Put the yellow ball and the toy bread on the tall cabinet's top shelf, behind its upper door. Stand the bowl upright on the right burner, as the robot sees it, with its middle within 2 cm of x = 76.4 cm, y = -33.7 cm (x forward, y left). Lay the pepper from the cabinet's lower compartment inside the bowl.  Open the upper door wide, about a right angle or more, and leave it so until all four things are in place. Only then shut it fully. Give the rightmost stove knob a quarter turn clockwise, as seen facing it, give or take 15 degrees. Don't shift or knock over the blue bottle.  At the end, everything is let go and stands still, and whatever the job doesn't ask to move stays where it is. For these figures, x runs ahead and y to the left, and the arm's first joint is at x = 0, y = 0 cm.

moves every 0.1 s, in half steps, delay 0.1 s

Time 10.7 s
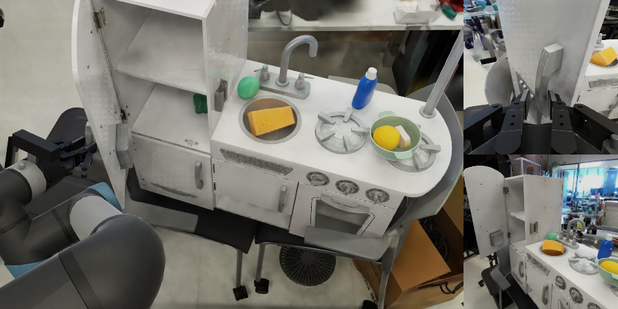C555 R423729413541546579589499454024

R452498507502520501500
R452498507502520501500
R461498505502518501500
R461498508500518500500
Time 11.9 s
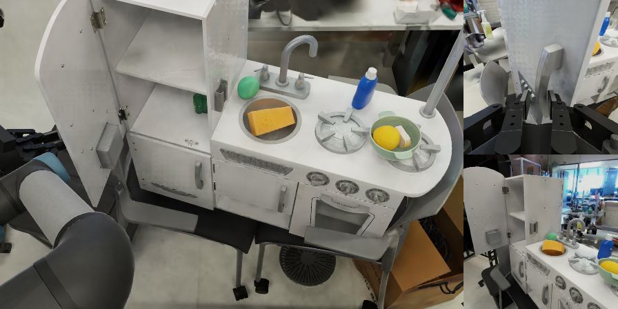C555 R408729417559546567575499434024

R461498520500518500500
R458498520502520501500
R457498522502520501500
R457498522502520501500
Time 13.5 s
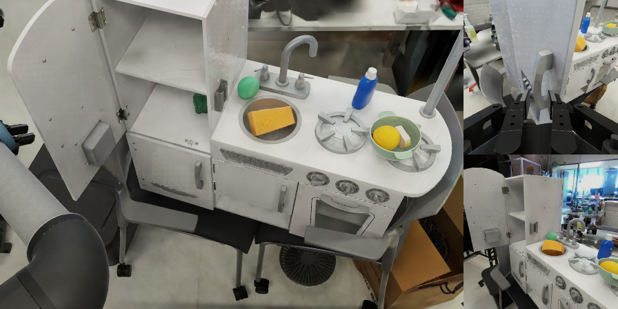C555 R392723416569545556564499423024

R475480479
R474480478
R473480480
R478484483
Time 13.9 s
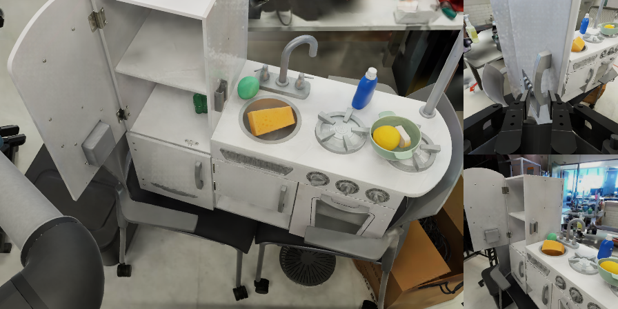C555 R389720413569545556564499423024

R483488489
R490492493
R495496497
hold
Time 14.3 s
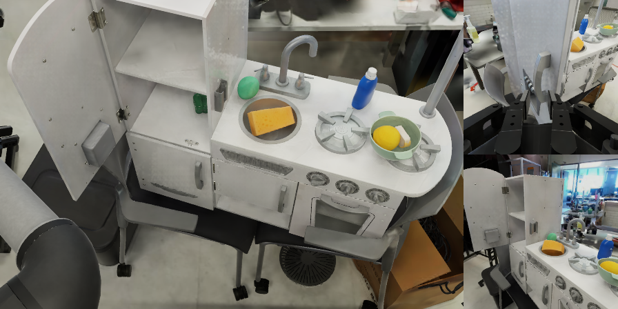C555 R386719411569545557564499423024

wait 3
R503498499
R511492490499498502500
R525482480495498504500
R542468465490496505500
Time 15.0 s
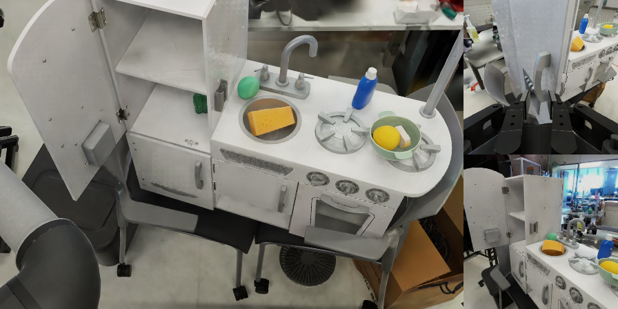C555 R386719411569546556564499423024

R561456451486494507500
R579448434482492510500
R595444416481490511500
R609446402480486513500
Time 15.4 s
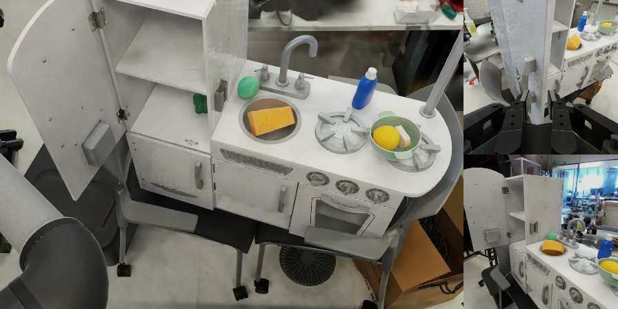C555 R392715405566551555566497425024

R619452387479484515500
R625460378480482516500
R626468372481482514500
R622478375484482513500
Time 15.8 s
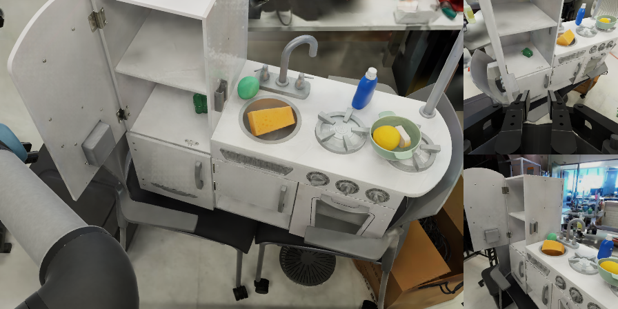C555 R403710395561558554570495428024

R611486384485484512500
R596492400489486510500
R572496425490490508500
R549496451494494506500
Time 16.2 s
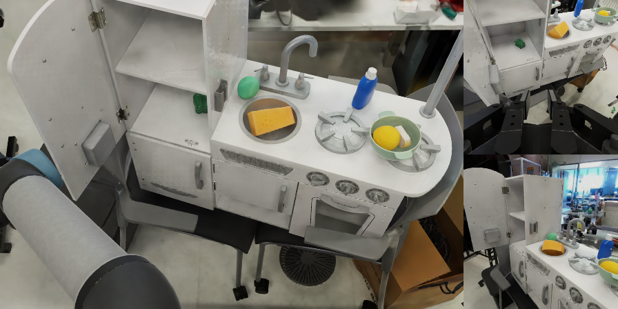C555 R418708379553566554575494434024

R531498470
R519496486
R512496493
R509496497
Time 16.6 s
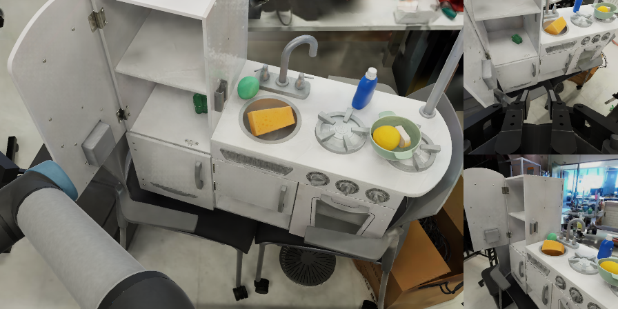C555 R422708374550568554577494436024

R507496497
R506496499
R504498501
hold
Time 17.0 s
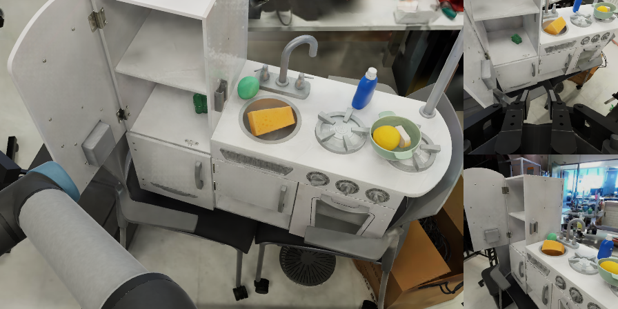C555 R423707374550568554577494436024

hold
hold
R505502508
R523508527494502498500
R553518558487504498500
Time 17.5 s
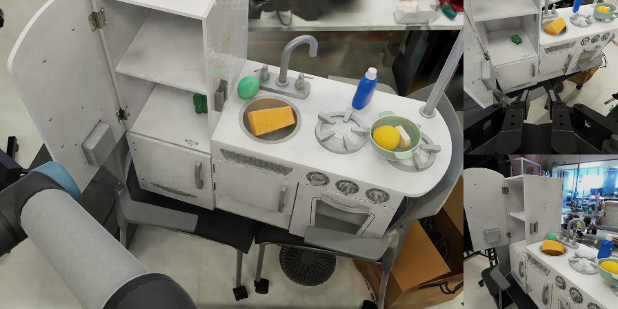C555 R423707374550568554577494436024

R591530595477506499500
R635542633468508501500
R682552664461510505500
R653544635468508505500
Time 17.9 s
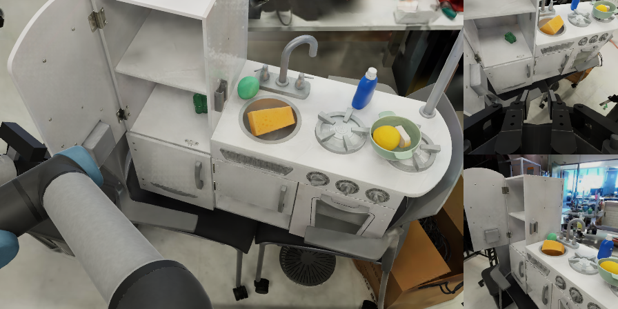C555 R433710384552572547575488435024

R689550650464508508500
R728556659462508514500
R690546629469506511500
R739552639467506517500
